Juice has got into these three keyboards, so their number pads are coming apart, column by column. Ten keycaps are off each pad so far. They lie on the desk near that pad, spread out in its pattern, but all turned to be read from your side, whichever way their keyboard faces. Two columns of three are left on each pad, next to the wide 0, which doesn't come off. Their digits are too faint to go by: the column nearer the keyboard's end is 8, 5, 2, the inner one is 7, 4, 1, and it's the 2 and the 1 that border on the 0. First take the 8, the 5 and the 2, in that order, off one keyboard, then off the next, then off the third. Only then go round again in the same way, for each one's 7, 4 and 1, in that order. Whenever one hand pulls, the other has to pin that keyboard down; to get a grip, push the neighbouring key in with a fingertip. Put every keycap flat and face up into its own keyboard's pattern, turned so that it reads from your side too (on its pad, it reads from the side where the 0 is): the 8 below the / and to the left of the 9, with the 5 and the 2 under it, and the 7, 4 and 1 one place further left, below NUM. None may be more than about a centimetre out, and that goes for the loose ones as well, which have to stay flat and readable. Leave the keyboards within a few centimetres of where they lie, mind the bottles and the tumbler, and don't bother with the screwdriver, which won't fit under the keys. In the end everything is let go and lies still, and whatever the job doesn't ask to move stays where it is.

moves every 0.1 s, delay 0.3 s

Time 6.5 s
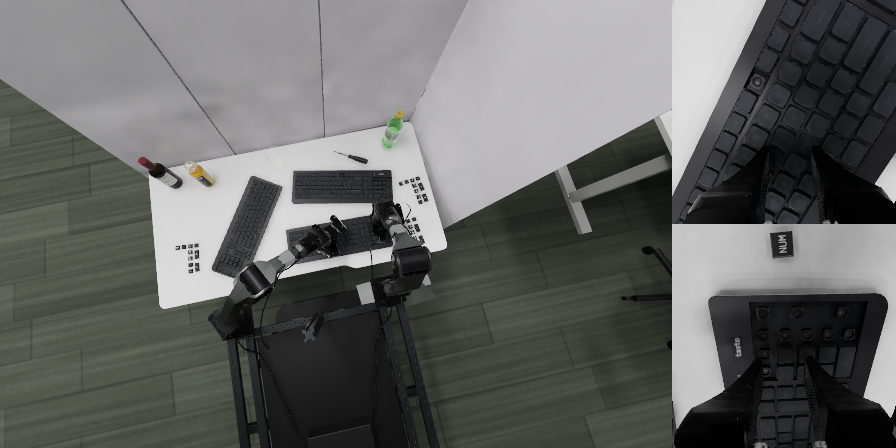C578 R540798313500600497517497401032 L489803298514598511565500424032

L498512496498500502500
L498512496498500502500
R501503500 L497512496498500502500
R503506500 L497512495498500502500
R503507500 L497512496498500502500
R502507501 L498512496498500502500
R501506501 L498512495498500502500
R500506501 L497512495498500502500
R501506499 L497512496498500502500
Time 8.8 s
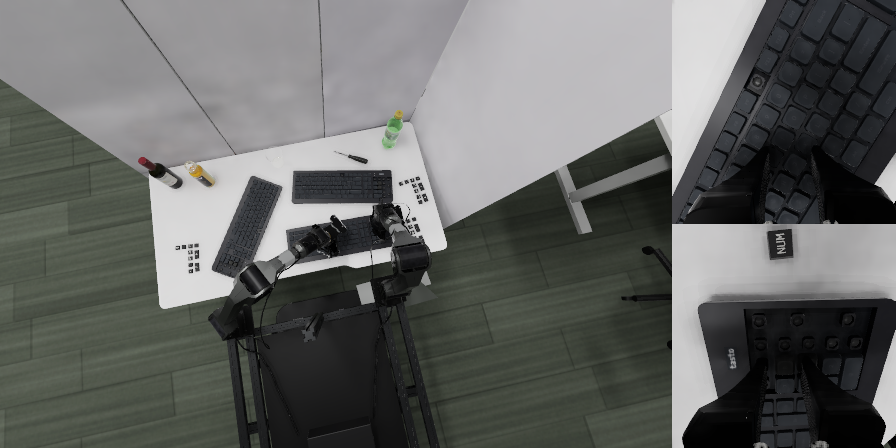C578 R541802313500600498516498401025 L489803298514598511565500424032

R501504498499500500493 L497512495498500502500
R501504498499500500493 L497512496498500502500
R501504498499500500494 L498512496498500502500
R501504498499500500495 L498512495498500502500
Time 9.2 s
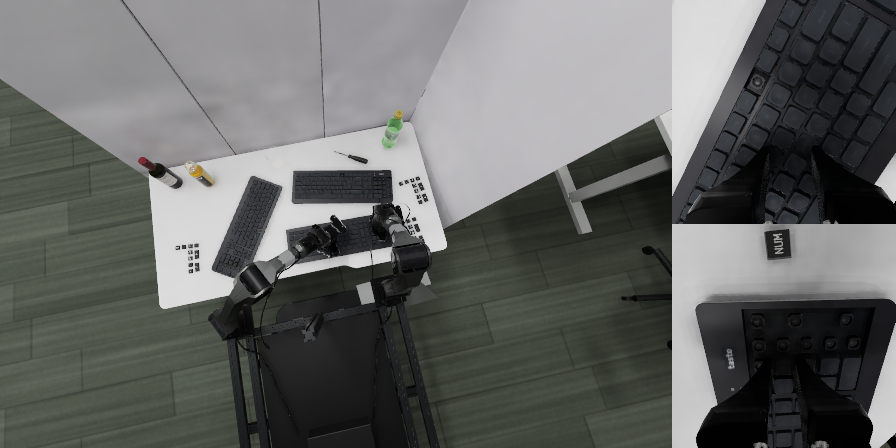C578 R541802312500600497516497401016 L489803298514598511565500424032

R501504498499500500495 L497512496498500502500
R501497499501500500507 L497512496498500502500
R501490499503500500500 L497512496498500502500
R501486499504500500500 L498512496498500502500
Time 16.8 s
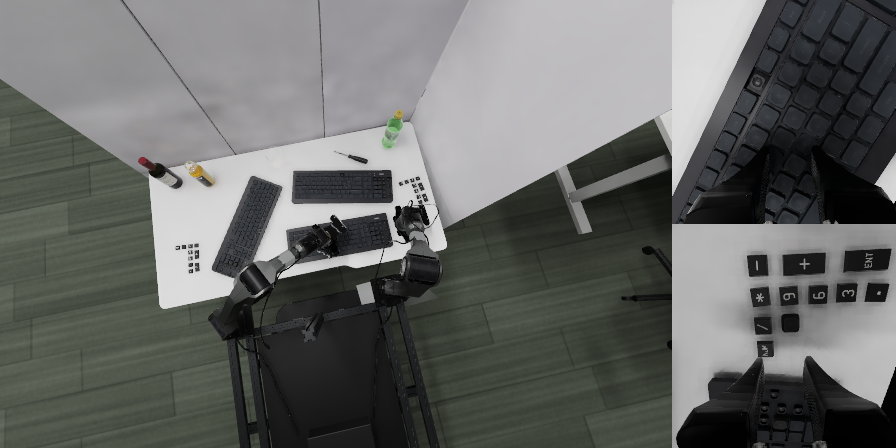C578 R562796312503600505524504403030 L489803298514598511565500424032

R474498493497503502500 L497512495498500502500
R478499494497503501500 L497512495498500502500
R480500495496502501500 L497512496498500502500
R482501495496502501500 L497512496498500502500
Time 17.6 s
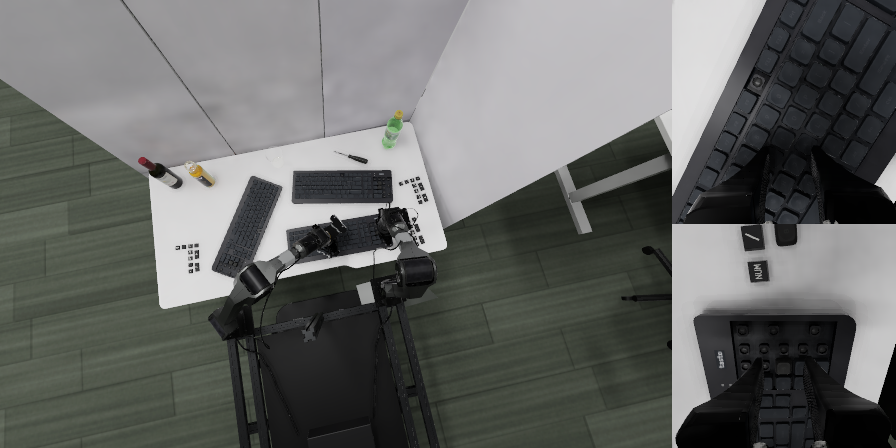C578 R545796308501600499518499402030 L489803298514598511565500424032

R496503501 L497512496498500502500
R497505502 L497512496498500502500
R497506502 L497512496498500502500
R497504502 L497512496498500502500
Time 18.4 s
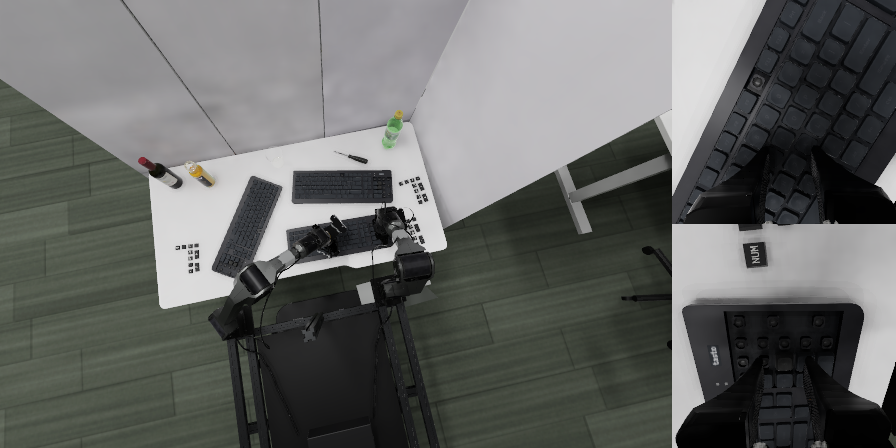C578 R543799308501600497517497402030 L489803298514598511565500424032

R498500499 L497512496498500502500
L497512496498500502500
L497512496498500502500
L497512496498500502500
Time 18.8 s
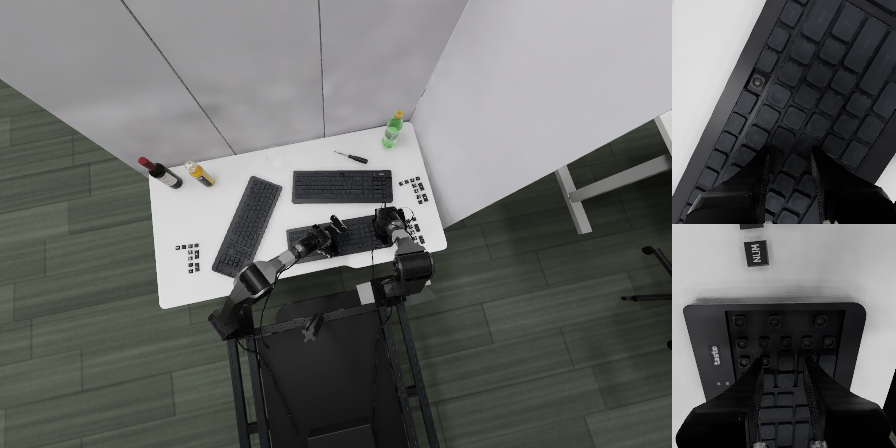C578 R542799308501600497517497401030 L489803298514598511565500424032

L497512496498500502500
L497512495498500502500
L497512495498500502500
L497512496498500502500
R499502500 L497512496498500502500
R498504499 L497512496498500502500
R499505500 L497512495498500502500
R499506500 L497512496498500502500
R500506502 L497512496498500502500
R500507501 L497512496498500502500
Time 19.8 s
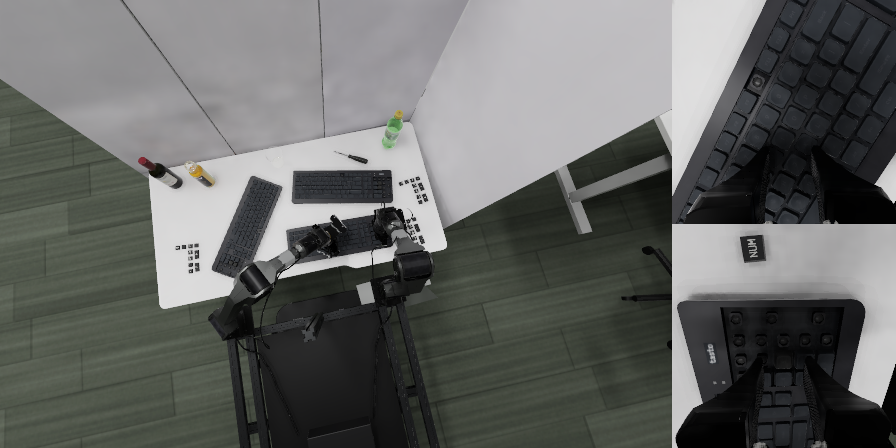C578 R542800308501600496517496402030 L489803298514598511565500424032

R500506500 L497512496498500502500
R500506499 L497512496498500502500
R501505499 L497512495498500502500
R501505498 L497512496498500502500
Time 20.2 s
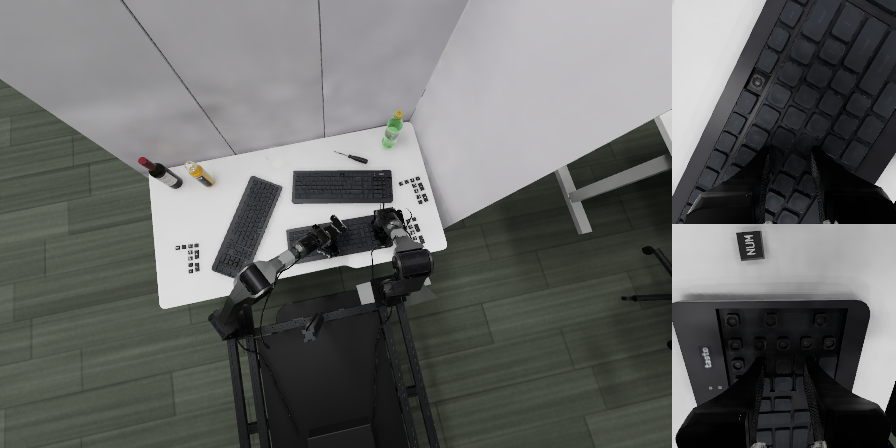C578 R542802308500600496517496402030 L489803298514598511565500424032

R501505498 L497512496498500502500
R501504498 L497512496498500502500
R501504498 L497512496498500502500
R501504498 L497512496498500502500
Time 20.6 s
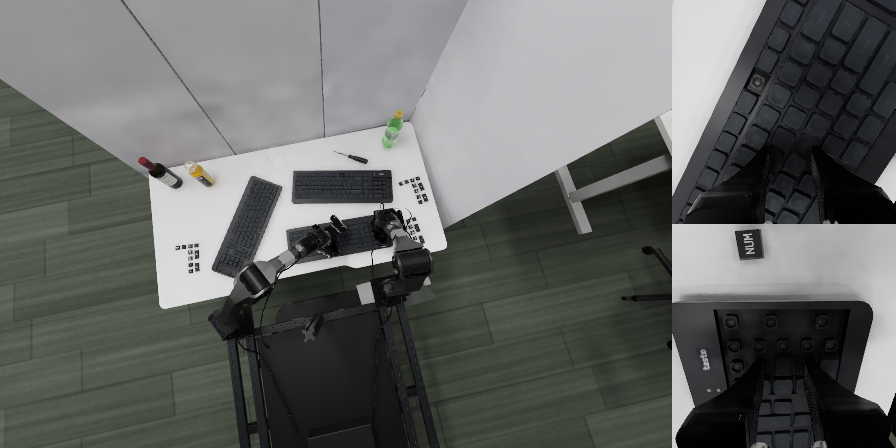C578 R542802308500600497517497402030 L489803298514598511565500424032

R501504498500501499495 L497512496498500502500
R501504498500501499495 L497512496498500502500
R501504499500501500493 L497512496498500502500
R500504500500500500493 L497512496498500502500
R500504500500500500493 L497512496498500502500
R500504501501500500493 L497512496498500502500
R500504501501500500493 L497512496498500502500
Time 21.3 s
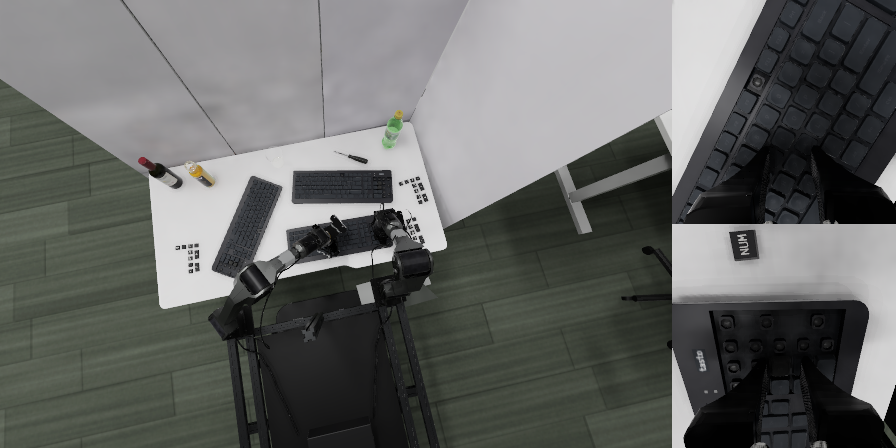C578 R542802307501600496516496401024 L489803298514598511565500424032

R500504500500500500493 L497512496498500502500
R500504499500500500493 L497512496498500502500
R500504498499500500494 L497512496498500502500
R501504498499500500494 L497512496498500502500
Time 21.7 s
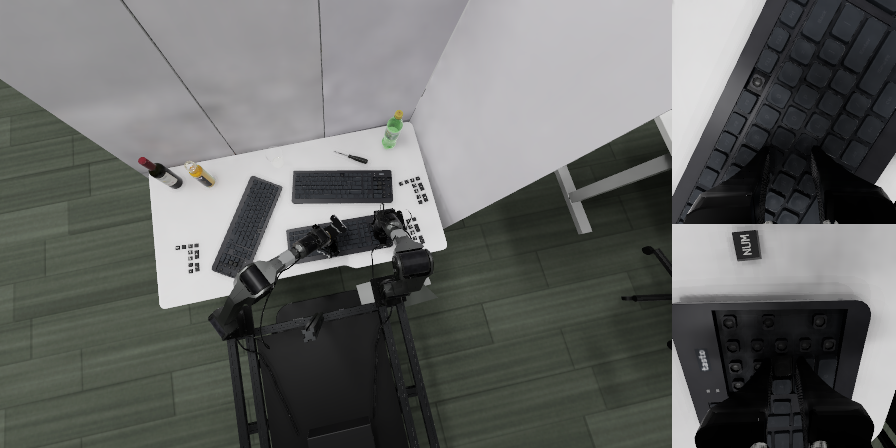C578 R542802307501600497516497401016 L489803298514598511565500424032

R500504498499500500495 L497512495498500502500
R500504498499500500495 L497512495498500502500
R500497499501500500507 L497512496498500502500
R500490500503500500500 L497512496498500502500
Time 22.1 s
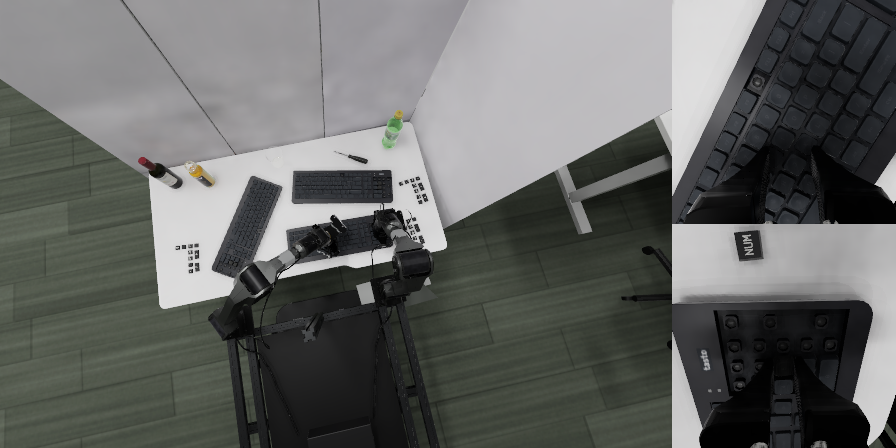C578 R542802308501600497516497401014 L489803298514598511565500424032

R500486499505500500500 L497512496498500502500
R500483500506500501500 L497512496498500502500
R500486501504500501500 L497512496498500502500
R500492500 L497512496498500502500
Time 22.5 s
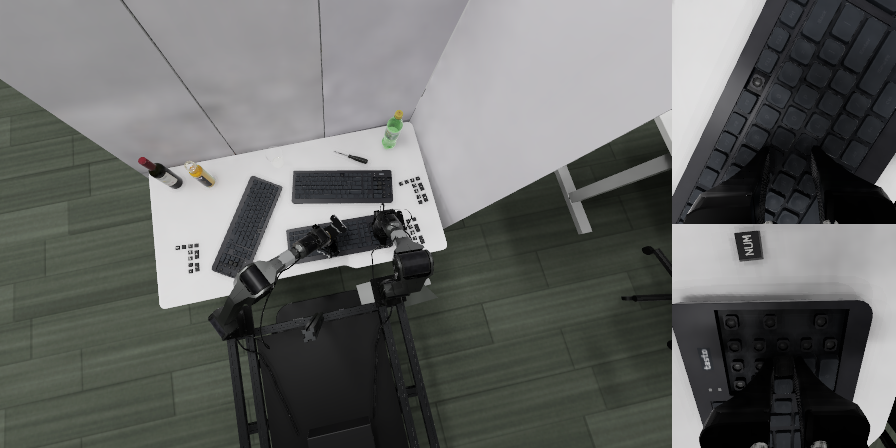C578 R542801307500600499516499401014 L489803298514598511565500424032

R501495499 L497512496498500502500
R501496500 L497512495498500502500
R501496500 L497512496498500502500
R501496500 L497512496498500502500
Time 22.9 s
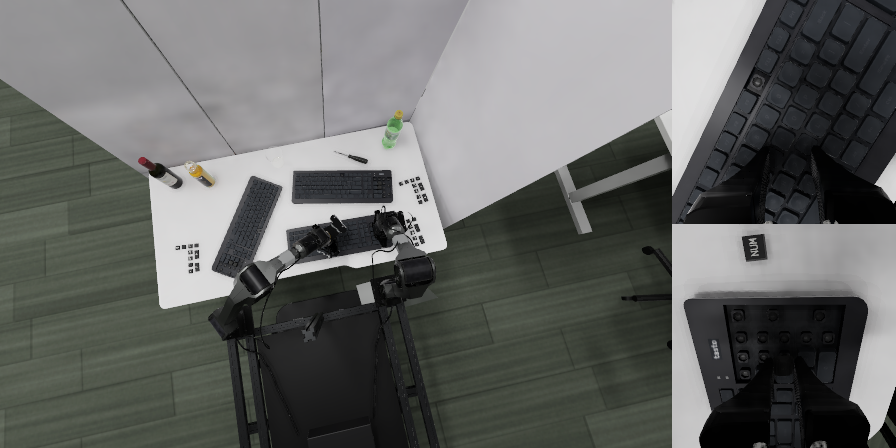C578 R541798308500600503516503401014 L489803298514598511565500424032

R501496500 L497512496498500502500
R500497501 L497512496498500502500
R500498501 L497512496498500502500
L497512495498500502500
R500499502 L497512496498500502500
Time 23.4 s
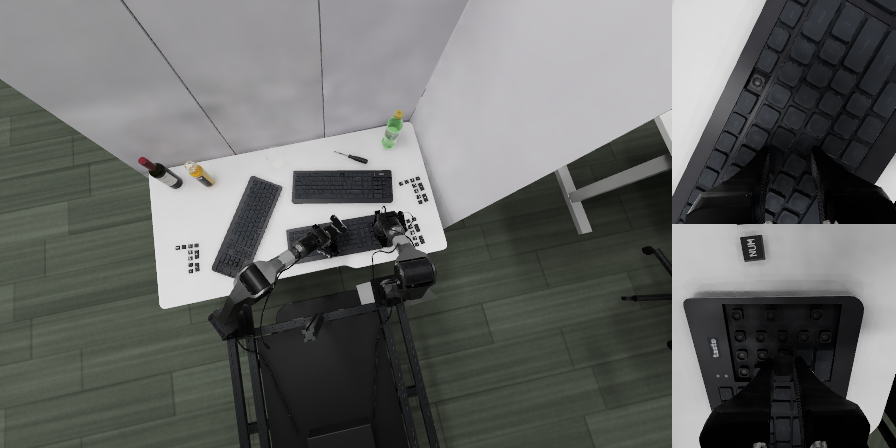C578 R542798307500600503516503401014 L489803298514598511565500424032

L497512496498500502500
L497512496498500502500
L497512496498500502500
L497512495498500502500
R512497501502498499500 L497512495498500502500
R525494500502496499500 L497512496498500502500
R535495498501495498500 L497512496498500502500
R539498495499495497500 L497512496498500502500
R540501494498495497500 L497512496498500502500
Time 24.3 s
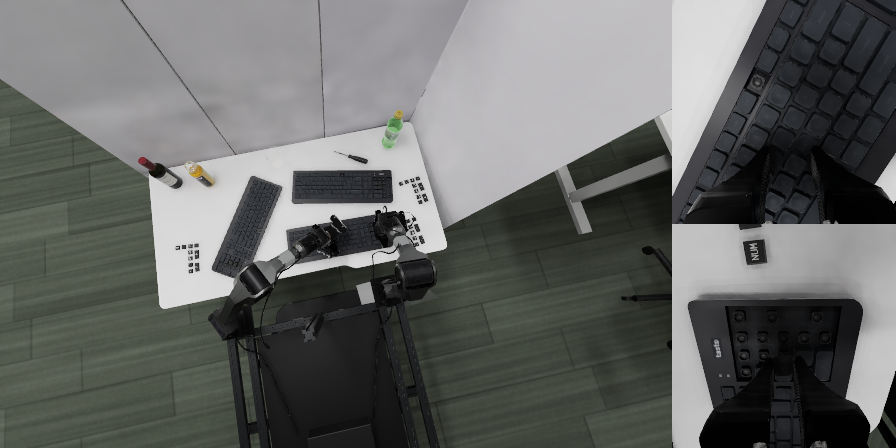C578 R544796308499600505516505401014 L489803298514598511565500424032

R541502494497495497500 L497512496498500502500
R540503494497494498500 L497512496498500502500
R537504496496494498500 L497512495498500502500
R527504497497494498500 L497512495498500502500
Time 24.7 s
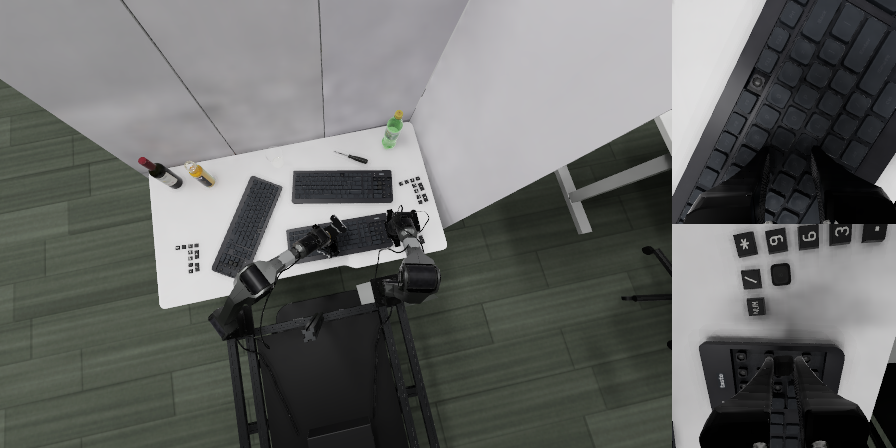C578 R555795308500600505519505402014 L489803298514598511565500424032

R522506498496495499500 L497512496498500502500
R520508498496495500500 L497512496498500502500
R518508498495496500500 L497512496498500502500
R516507498496496500500 L497512496498500502500
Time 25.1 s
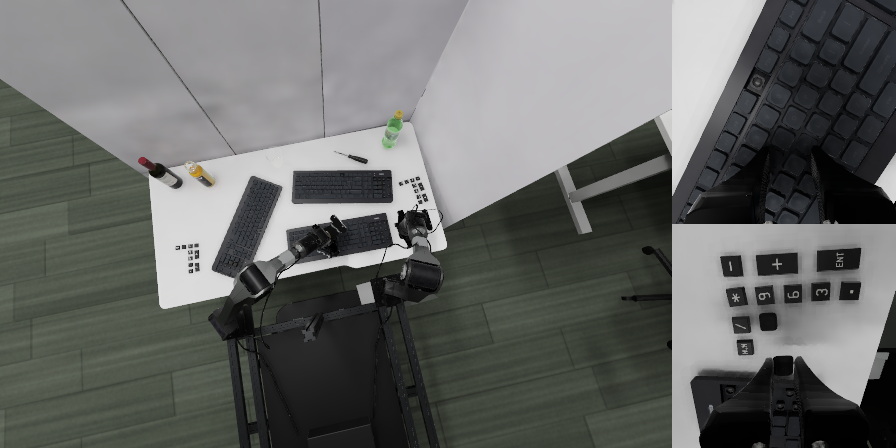C578 R565796307501600503524502403014 L489803298514598511565500424032

R513506498496496500500 L497512496498500502500
R510506498497497499500 L497512496498500502500
R506507498498498499500 L497512496498500502500
R504509498 L497512496498500502500
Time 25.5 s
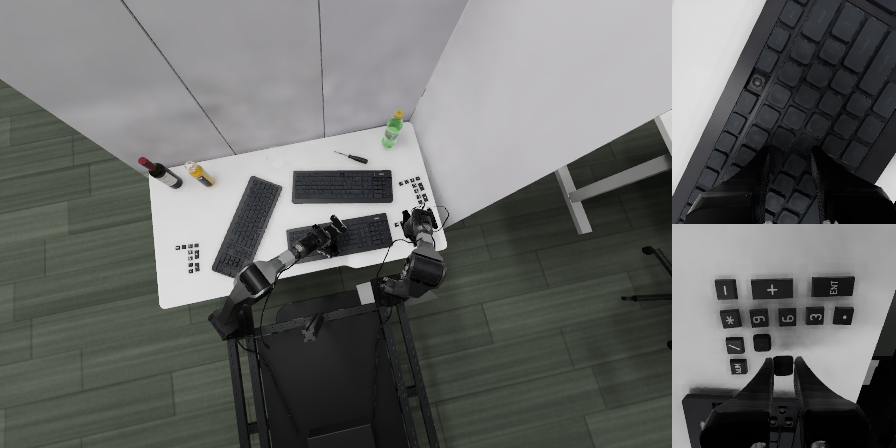C578 R571798307500600499527499404014 L489803298514598511565500424032

R503511499 L497512496498500502500
R503511499 L497512496498500502500
R503509498 L497512495498500502500
R502507497 L497512495498500502500
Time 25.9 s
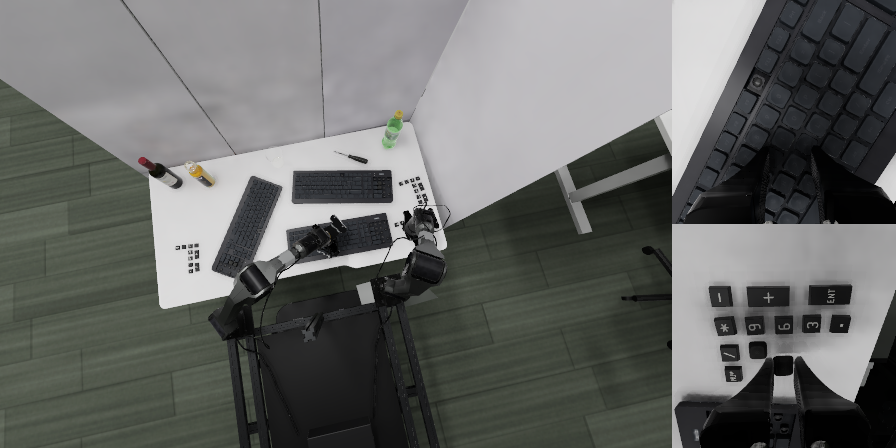C578 R572799307500600497528497404014 L489803298514598511565500424032

R502506496 L497512496498500502500
R501506496 L497512496498500502500
R501506496 L497512495498500502500
R501506496 L497512495498500502500
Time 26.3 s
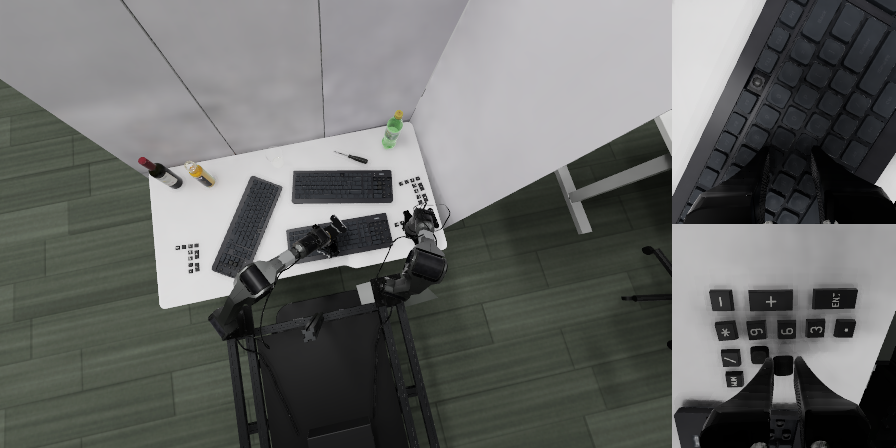C578 R572800307500600498528498404014 L489803298514598511565500424032

R501504497 L497512496498500502500
R501502498 L497512496498500502500
L497512496498500502500
L497512496498500502500
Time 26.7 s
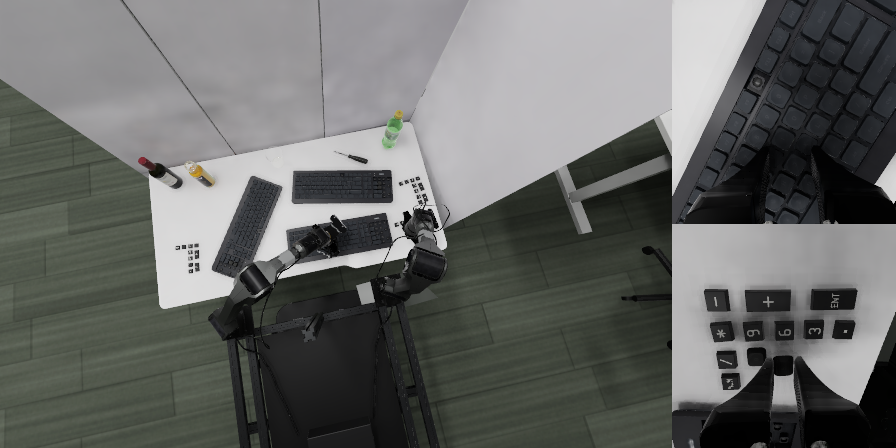C578 R572801306501600497529497404014 L489803298514598511565500424032

L497512496498500502500
L497512495498500502500
L497512496498500502500
R500502500 L497512496498500502500
R500504500 L497512496498500502500
R500505501 L497512496498500502500
R500505500 L497512496498500502500
R500504501 L497512496498500502500
